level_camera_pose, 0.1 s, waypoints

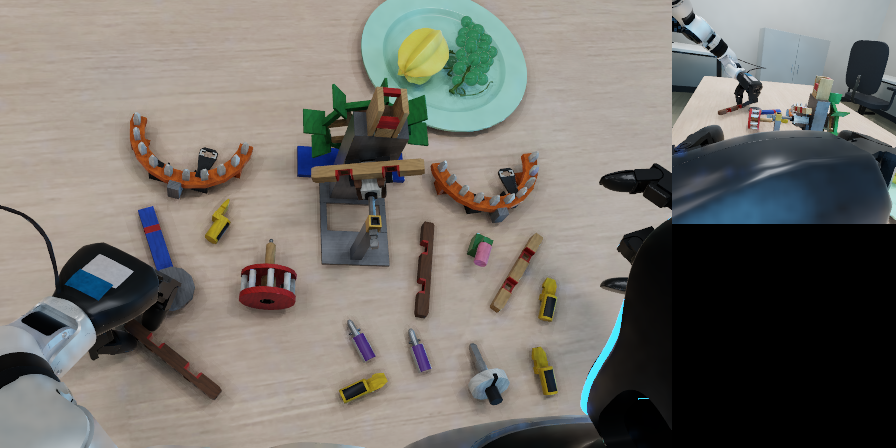R 388 545 277, -100 0 10, 10 -16 98, 95, tips -40 25 131, -44 135 125, -59 42 53. L -77 710 192, 29 93 -23, 65 -1 76, 15, tips 24 70 118, 22 90 117, 54 44 49. Camera 728, 17 89 42, 98 -19 0
R597636319400500510510484598095t500500500i500500500m500500500 L481678298529593477565499576015t500500500i500500500m500500500

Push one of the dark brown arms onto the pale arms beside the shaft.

R597636319400500510509484598095 L480679297527593475565502576000t500501500i500501500
